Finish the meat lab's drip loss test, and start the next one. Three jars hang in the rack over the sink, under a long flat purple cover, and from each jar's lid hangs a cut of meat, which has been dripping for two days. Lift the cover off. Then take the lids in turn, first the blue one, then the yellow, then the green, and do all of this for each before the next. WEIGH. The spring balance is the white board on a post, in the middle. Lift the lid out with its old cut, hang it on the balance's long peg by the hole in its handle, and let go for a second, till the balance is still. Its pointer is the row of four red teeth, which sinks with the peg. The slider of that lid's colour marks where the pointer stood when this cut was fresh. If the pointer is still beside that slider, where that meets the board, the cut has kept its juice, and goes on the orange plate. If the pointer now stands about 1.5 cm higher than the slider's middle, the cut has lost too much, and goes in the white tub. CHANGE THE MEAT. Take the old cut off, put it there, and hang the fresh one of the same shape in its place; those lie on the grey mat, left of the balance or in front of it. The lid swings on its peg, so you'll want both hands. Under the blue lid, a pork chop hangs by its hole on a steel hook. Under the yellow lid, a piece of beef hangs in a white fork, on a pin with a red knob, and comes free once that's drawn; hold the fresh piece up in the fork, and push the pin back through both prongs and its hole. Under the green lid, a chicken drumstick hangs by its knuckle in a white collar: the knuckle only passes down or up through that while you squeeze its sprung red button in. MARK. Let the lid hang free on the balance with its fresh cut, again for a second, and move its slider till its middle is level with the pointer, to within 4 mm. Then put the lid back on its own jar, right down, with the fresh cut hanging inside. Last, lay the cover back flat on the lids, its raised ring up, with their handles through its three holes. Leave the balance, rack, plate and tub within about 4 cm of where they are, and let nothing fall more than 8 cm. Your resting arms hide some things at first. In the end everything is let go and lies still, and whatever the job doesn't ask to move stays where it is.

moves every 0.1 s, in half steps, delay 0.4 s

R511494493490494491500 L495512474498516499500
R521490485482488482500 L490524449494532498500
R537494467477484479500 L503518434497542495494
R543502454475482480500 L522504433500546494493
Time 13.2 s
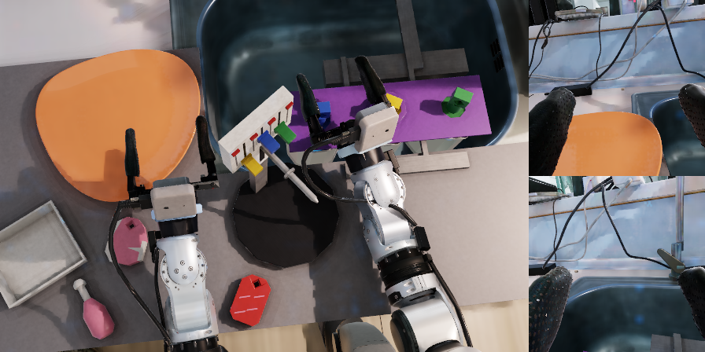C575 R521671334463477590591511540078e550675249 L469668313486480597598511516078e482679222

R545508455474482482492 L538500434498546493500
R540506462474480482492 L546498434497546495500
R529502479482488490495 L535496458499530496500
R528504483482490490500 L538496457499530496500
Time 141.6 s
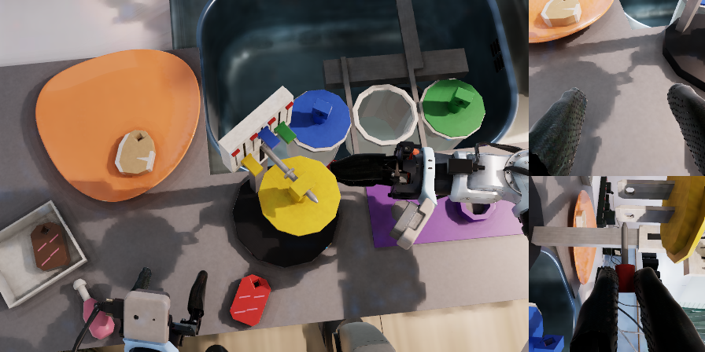C575 R520664297401509508491400501013e583651259 L473684268515547587599497485061e459666185

L553502491509512498500
L551504490507512498500
L544502492507512498500
L538502492505510497500
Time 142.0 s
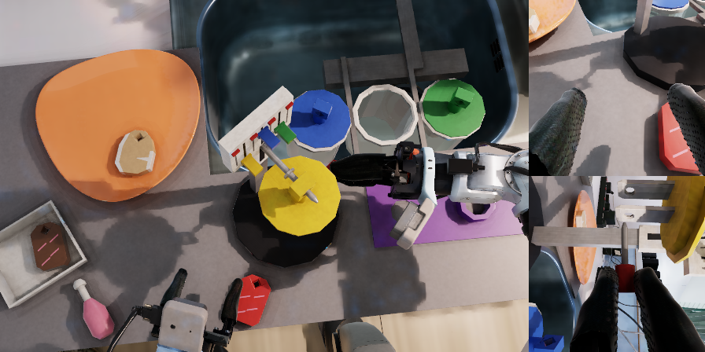C575 R520664297401509508491400501013e583651259 L483685267524541588597498474061e461666184

L531504493502508499500
L528504491502506499500e496496501
L527502493502506499500e496496501
L525502493503506497500
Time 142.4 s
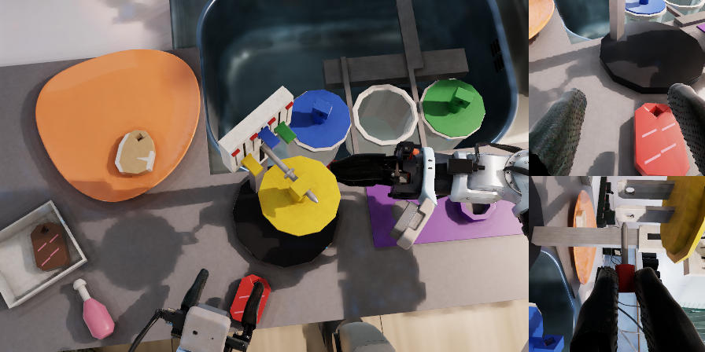C575 R520664297401509508491400501013e583651259 L490685266530537588595499468061e462667183

L525502493503504497500
L521502494
L516502494
L510502495
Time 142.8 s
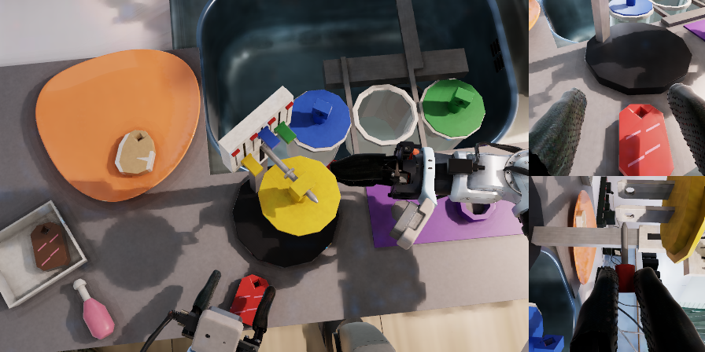C575 R520664297401509508491400501013e583651259 L494685265533535588593500464061e461667183

L509500497
L507500496
L507500496
L508502494
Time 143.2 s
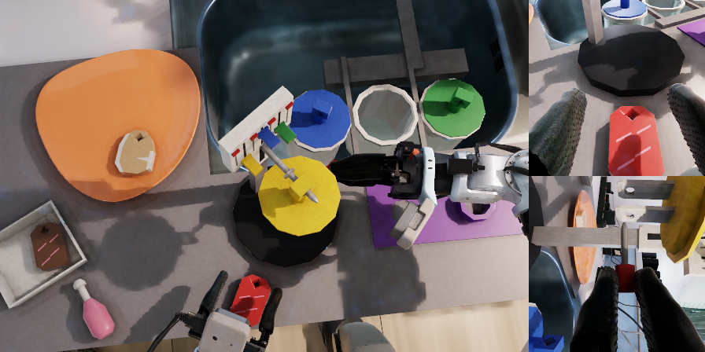C575 R520664297401509508491400501013e583651259 L496685265534534588593501463061e462667183

L508502494
L507502496
L507502496
L507502496
L509500497
L509500497
L510500495
L510500495
L510500495
L510500495
L510500495
L510500495
L508500494
L506500495
L505500497
L504500499
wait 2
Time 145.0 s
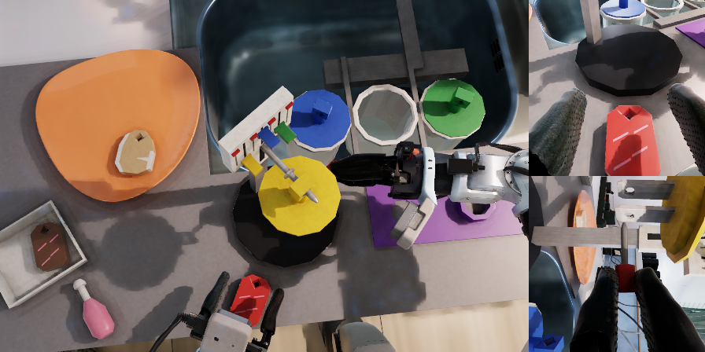C575 R520664297401509508491400501013e583651259 L496685265534534588593500463061e462667183

hold
L502518494489500503500
L500540487477500508500
L501546484472500509500
L501544484471500508500
L500534485473500507500
L502528486473500507500
L501518490482500503500
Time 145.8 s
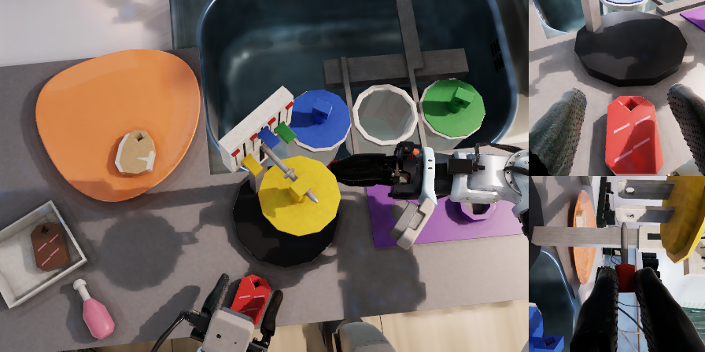C575 R520664297401509508491400501013e583651259 L496690264532543584593501464061e462668185

L502512492489500501500e488494511
L502506494496500499469e486492504
L503504497497500497469
L502502499499500498483
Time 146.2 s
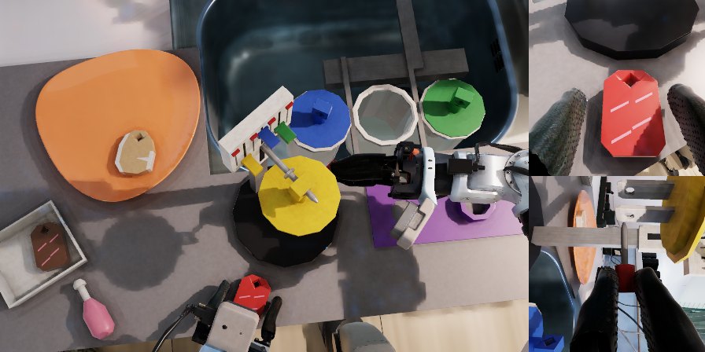C575 R520664298401509508491400501013e583651259 L496694262530555578593501464061e461669188

L501502498498500499489
L502502499498500499489
L502502499498500499489
L501494498499504498490
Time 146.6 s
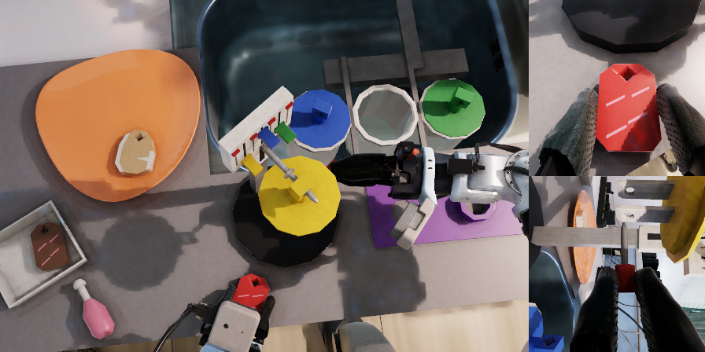C575 R520664298401509508491400501013e583651259 L495695262529557577593501464042e460669189

L501486498499506498490
L495486503499512498490
L491490508499518498490
L486496511499522498490
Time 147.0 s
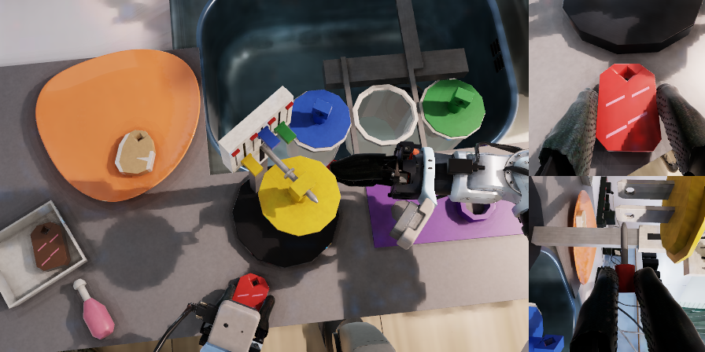C575 R520664298401509508491400501013e583651259 L495695262529557577593501464042e459668190

L483496514501524498490
L483496514501524498490
L481496515501522498490
L480496517502522499490
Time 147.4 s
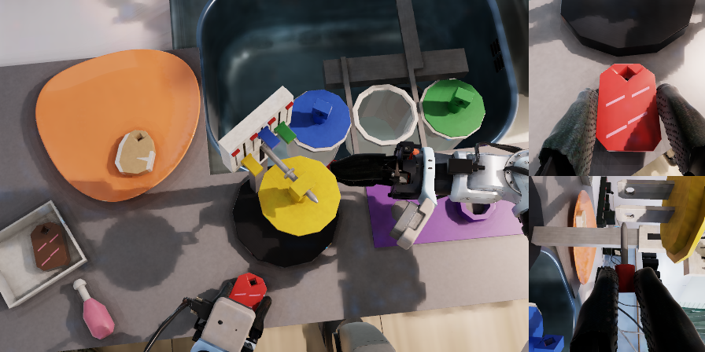C575 R520664298401509508491400501013e583651259 L494694262535558574590501456042e456666191

L478496518502522499490e477474520
L478496518502524501490e479476523
L478498517502524501490
L479498515502524499490
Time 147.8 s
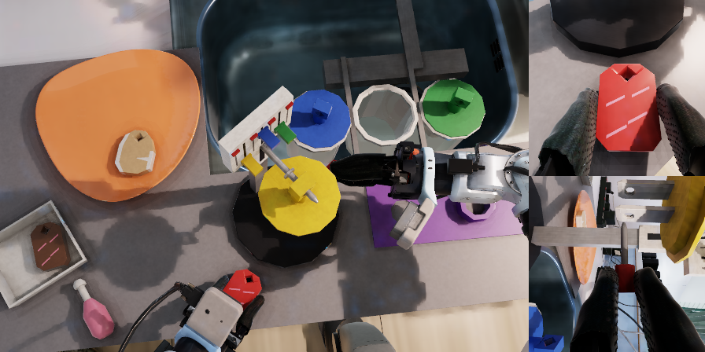C575 R520664298401509508491400501013e583651259 L492694263547558566582499443042e452662194

L476498516502522501490
L476496516502522501490
L476498516502522501490
L480504513502514501490
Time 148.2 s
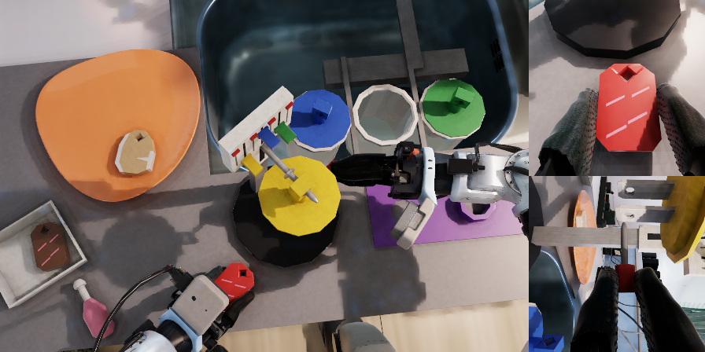C575 R520664298401509508491400501013e583651259 L490694266558557558572498430042e449658198

L483508509501508502490
L489504507
L489502509
L489502507502498501514
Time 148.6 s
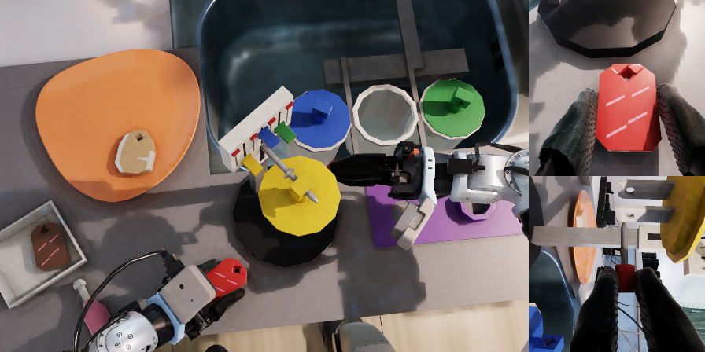C575 R520664298401509508491400501013e583651259 L487694267566557549561498421042e448658201

L488500507500498500507
L489498507
L491494508
L493492508
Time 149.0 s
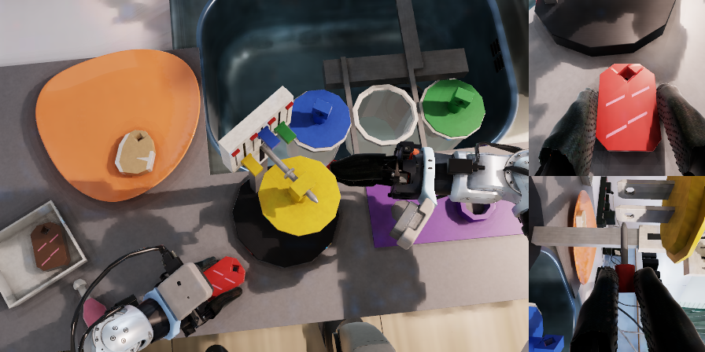C575 R520664298401509508491400501013e583651259 L486696268567557547558499418045e448658203

L491492508
L491492508
L491494508494498513500
L491496508486498527500
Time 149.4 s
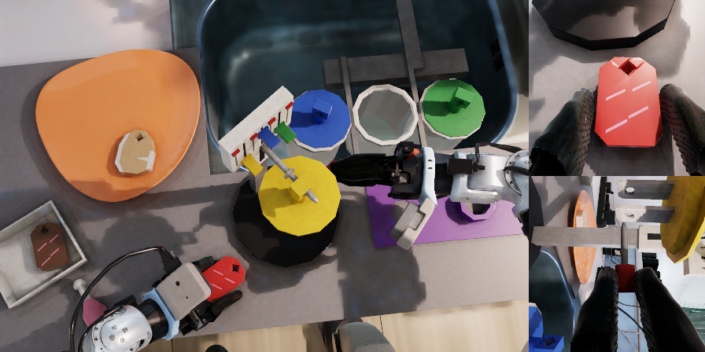C575 R520664298401509508491400501013e583651259 L486696268568557546558498418049e448658203

L490498505480498534500
L490502499475496534500
L490504497473494534500
L490504497473494534500
L489506495471496533500
L489506495471496535500
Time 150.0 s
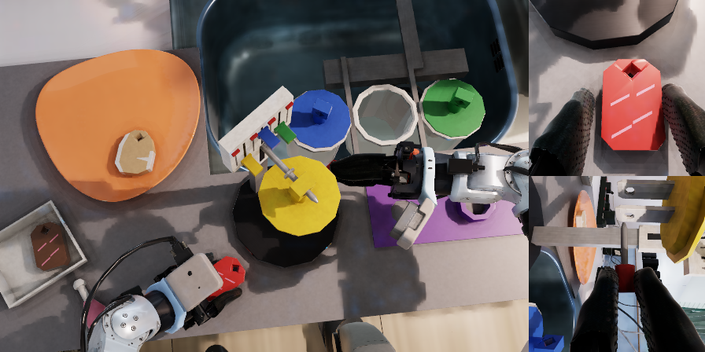C575 R520664298401509508491400501013e583651259 L486696268558570541557500418049e447655208

L487506494473494536500
L485506494473494536500
L485504495473494536500
L484504497473494536500
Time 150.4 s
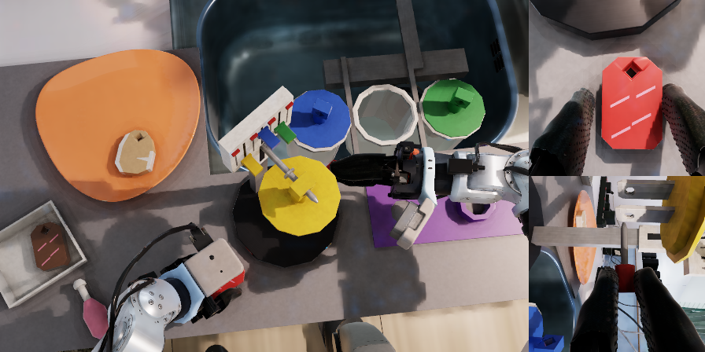C575 R520664298401509508491400501013e583651259 L486696268542586529557500418049e447653219

L487504496481494523500
L487504496489494509500
L494500500498494501482
L496496505500496500482
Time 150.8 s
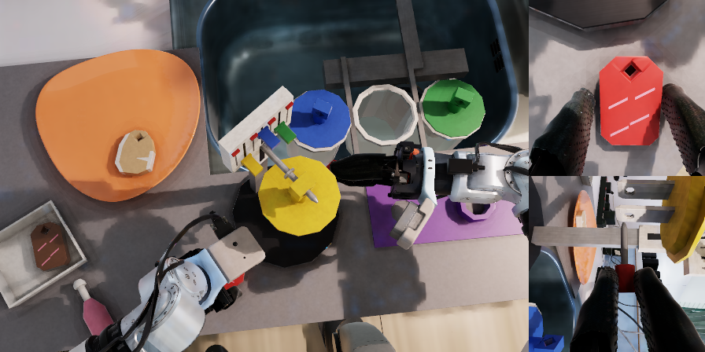C575 R520664298401509508491400501013e583651259 L485697268522596516556501417049e452650231

L497496503498496499489
L497496503498496499489
L497496503500496500489
L499488504508496488490
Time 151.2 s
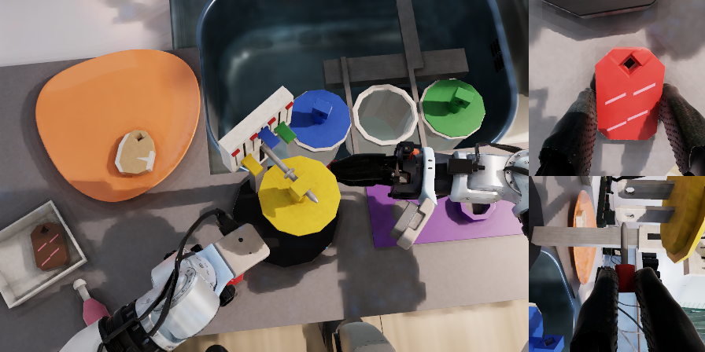C575 R520664298401509508491400501013e583651259 L484698267514598510557500418042e454648236

L501478504518496476490
L502470507523496465490
L507462512527498464490e462478439
L511452520530500463490e467474442
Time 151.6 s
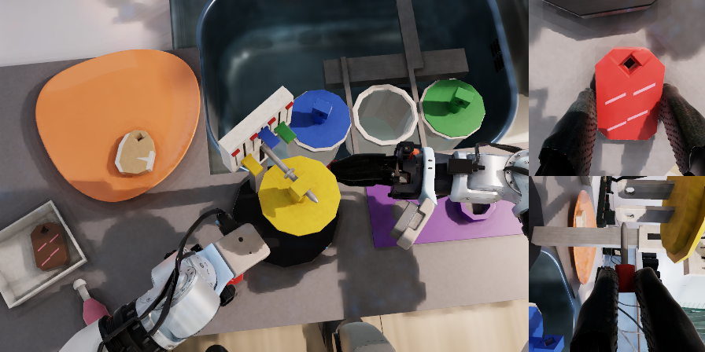C575 R520664298401509508491400501013e583651259 L484697267516598511557500418042e452648233

L520446525533500460490
L522444525533500460490
L517436528534500462490
L511448526526500474490
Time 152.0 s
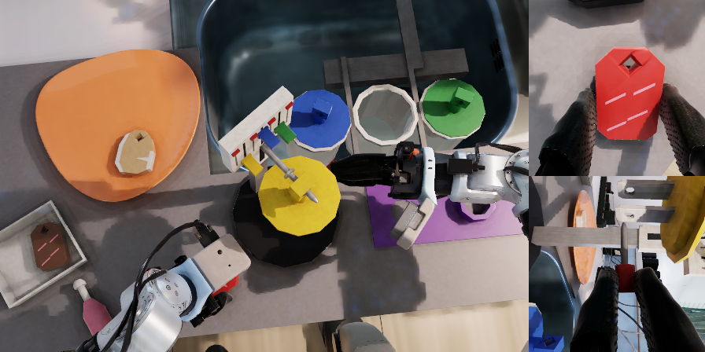C575 R520664298401509508491400501013e583651259 L483695266530593520559499419042e447648225

L506462523517500486490
L501476519510500495490
L496482513
L494484515504496499490
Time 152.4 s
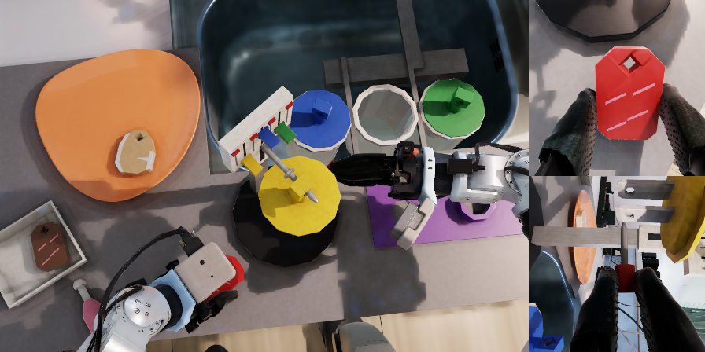C575 R520664298401509508491400501013e583651259 L485690267549581533559498419042e444646215

L492486514
L494486513
L494486513
L494486513
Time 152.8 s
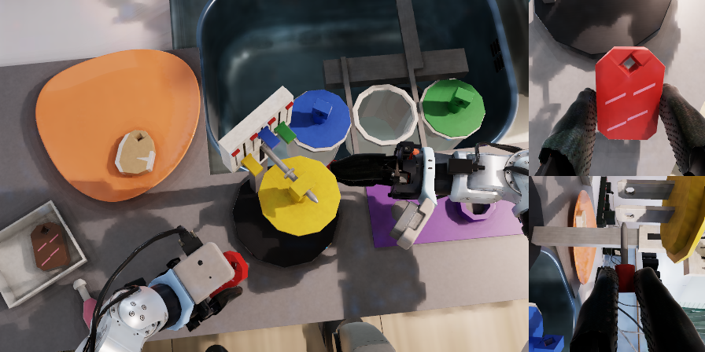C575 R520664298401509508491400501013e583651259 L487687268553577535557498418042e443646214

L496486513504498499490
L496486513504498499490
L494486513506496500490
L494488513504496499490
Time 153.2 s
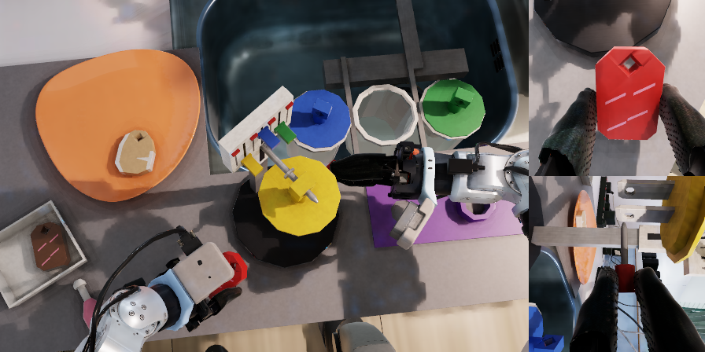C575 R520664298401509508491400501013e583651259 L487687267552578535558498418042e443645214

L494486513
L494484515504496499490
L494486515504496499490
L494486513504496499490
L494486513505498497490
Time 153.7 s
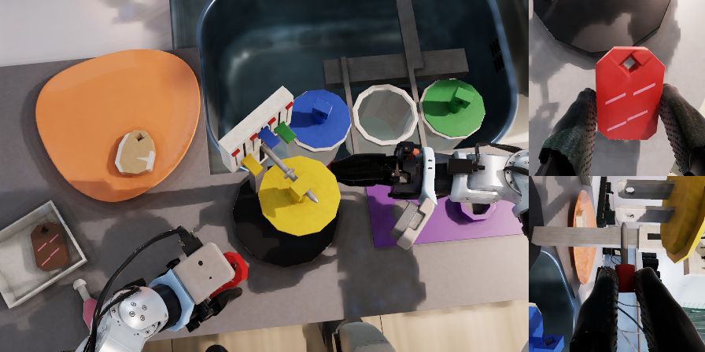C575 R520664298401509508491400501013e583651259 L487687267552578535557498418042e443646214

L494486513505498497490
L494486515506496500490
L492486514504496501490
L492488512
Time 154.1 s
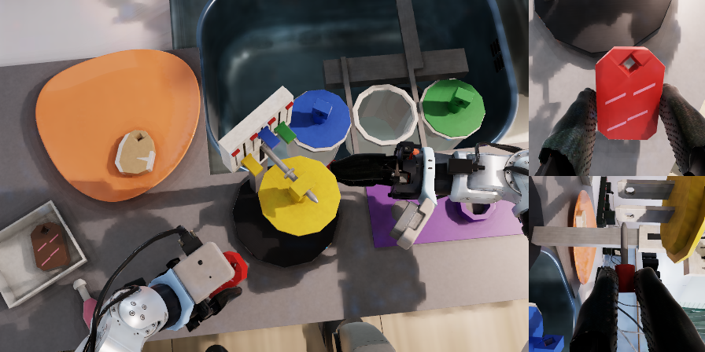C575 R520664298401509508491400501013e583651259 L487687267552578535558498418042e443645214

L494486513504496499490
L494488513504496499490
L494488513
L503478524515496486490
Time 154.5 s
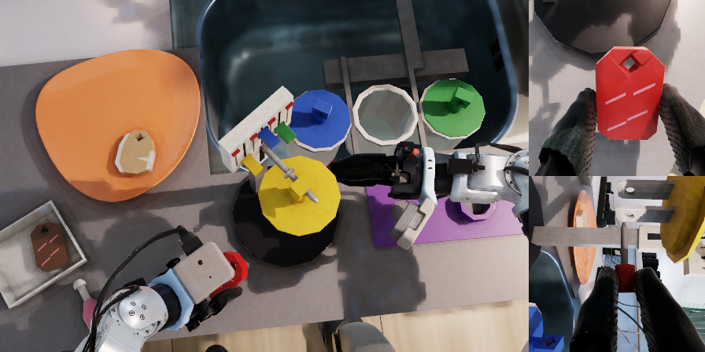C575 R520664298401509508491400501013e583651259 L487687268553578535557498418042e443646214

L510470536526494474490
L517466541535492467490
L521464542539492466490
L519466541539492466490
L519466541539492466490
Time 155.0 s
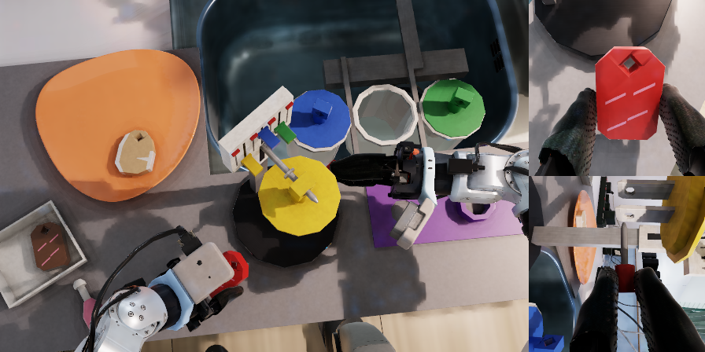C575 R520664298401509508491400501013e583651259 L488687268556574537558497418042e444647213

L516468538539492466490
L516470536539492468490
L515472534539492468490
L516474530536492469490
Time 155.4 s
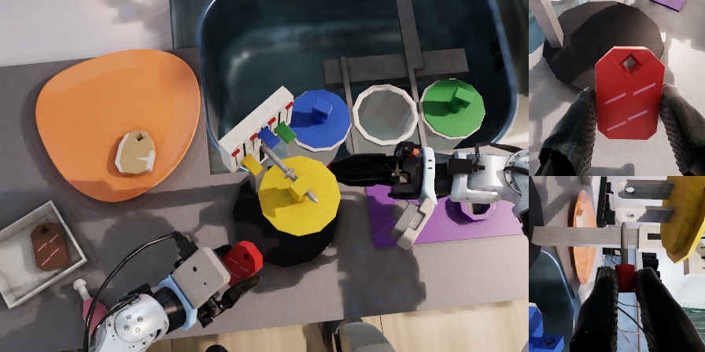C575 R520664298401509508491400501013e583651259 L493685272569553550560497420042e445653208

L515478525534492468490
L515478525534494468490
L517480526532494470490
L518484524529494473490
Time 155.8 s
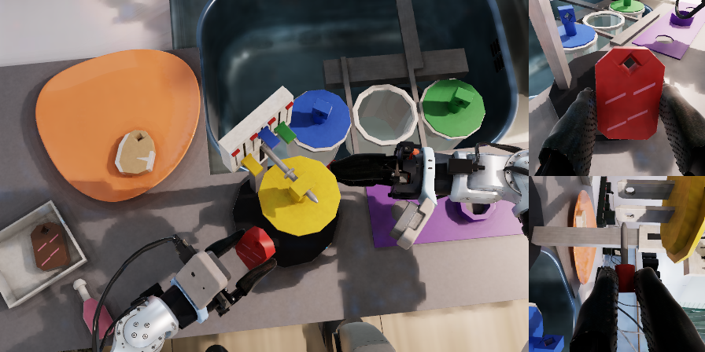C575 R520664298401509508491400501013e583651259 L498682276575525561563499423042e451662205

L522490525522496482490
L521492527515498490490
L518492524510498495490
L515494519505498497490
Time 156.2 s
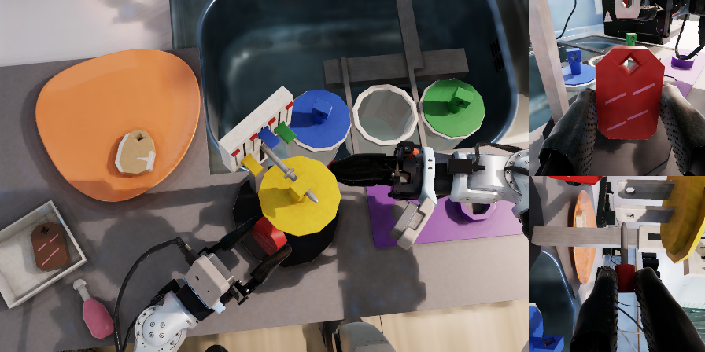C575 R520664298401509508491400501013e583651259 L503679280575497566566499425042e458671206

L513494519
L511494518
L510494515
L510496515
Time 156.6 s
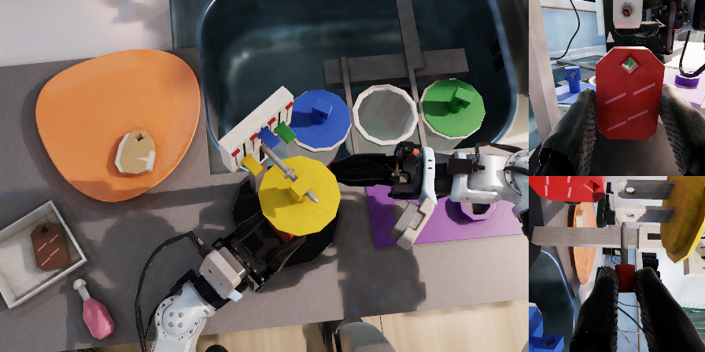C575 R520664298401509508491400501013e583651259 L508679284574487566567500426042e464675210

L512494516
L510494515
L503494509
L500494506
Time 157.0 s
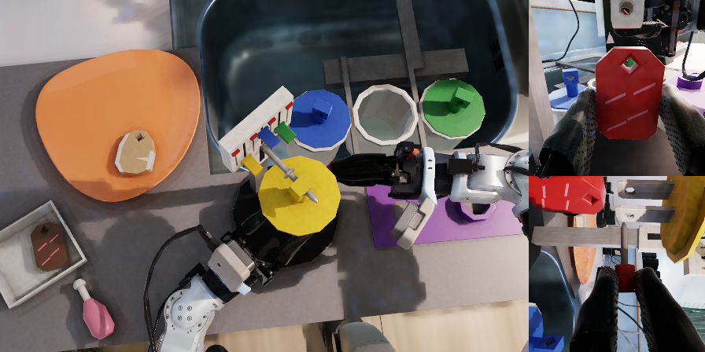C575 R520664298401509508491400501013e583651259 L510679286574487566567500426042e466676212

L498492506
L498492506
L498492506
L498492506
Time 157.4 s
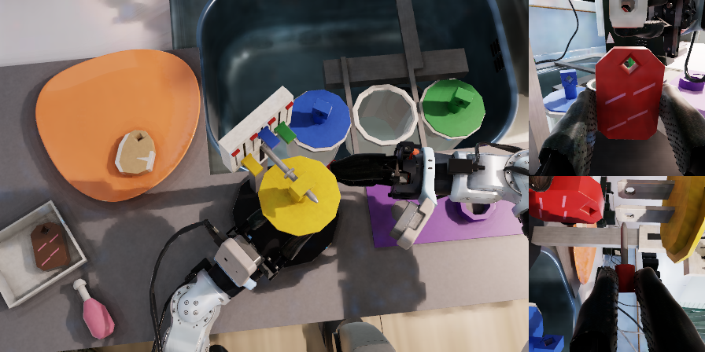C575 R520664298401509508491400501013e583651259 L512679287574487566567500426042e467676214

L498492506
L499494504
L499492504
L499492502
L499494502
L499494502
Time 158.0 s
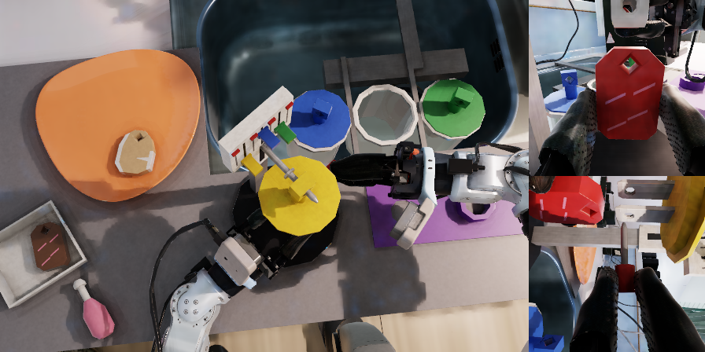C575 R520664298401509508491400501013e583651259 L512678288574487566567501426042e467676214

L499496502
L499494502
L499494502
L499494502
L499496502
L499496502
L499496502
L499496502
L499496502
L499496502
L499496502
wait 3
R500500500494500507490 L496494499498498499490
R499502498488498513490 L493492496496494501490
R499502498488498513490 L493494494496494501490
R499502496494498507490 L495492496
L498488499
L498486499
L498484499
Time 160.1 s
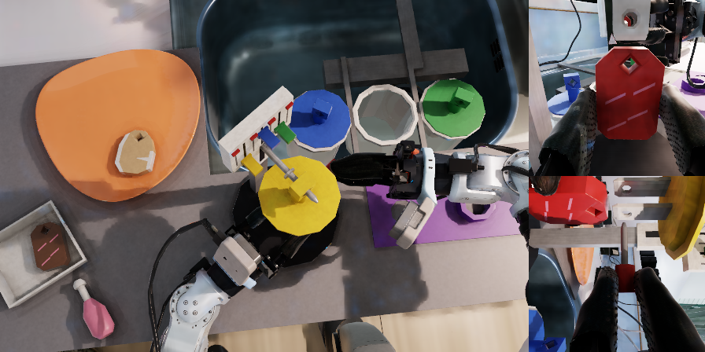C575 R520665298400504508497400506013e582652259 L511677288572488568569501427042e466675213

L498488501
L498488501
L498486501
L498484499
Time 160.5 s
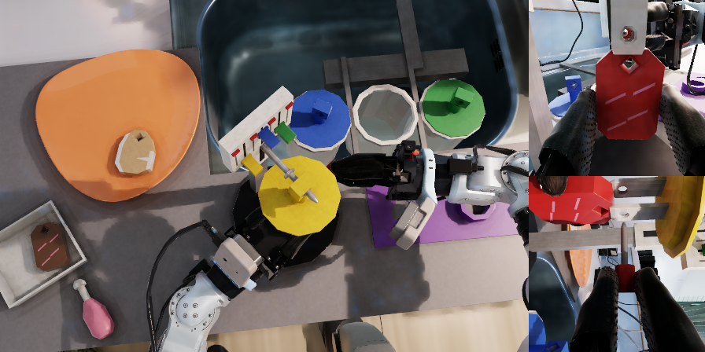C575 R520664298400503508498400507013e581653259 L511675287572488568569501428042e465675212

L498482501
L498488501
L496494501
L496498501
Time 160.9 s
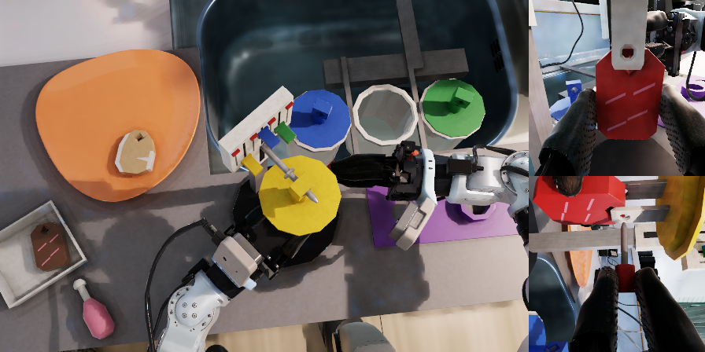C575 R520664297400503508497400507013e581653259 L511673287572488569569501428042e464674212

hold
hold
hold
R498498499 L498500501501500496490
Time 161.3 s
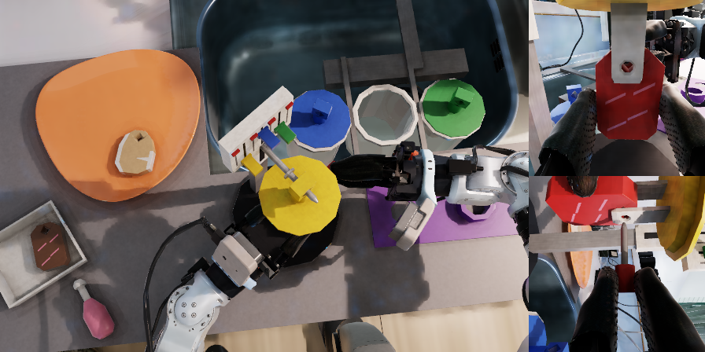C575 R520665297400503508497400507013e581653259 L511671288572488569569500428042e463674213

R497498497 L499502502502502494490
R493498494
R492496493
R490496493
R490496493
R490496493
R490496493
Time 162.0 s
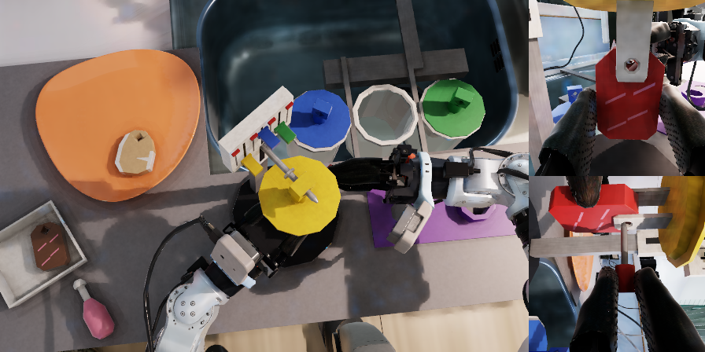C575 R518665296400504507497400507013e582653259 L511671288572486568569499428042e464674213

R493498494
R493496494
R492498493
R490496493
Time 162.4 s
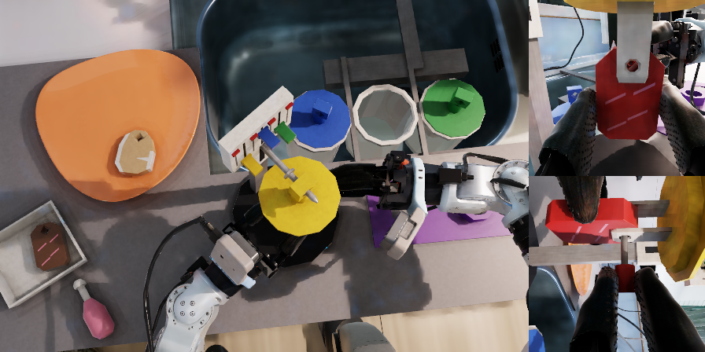C575 R516665294400503507497400506013e583654258 L511671288572486568569499427042e464674213

R490498493
R490498493
R490498491
R493496494
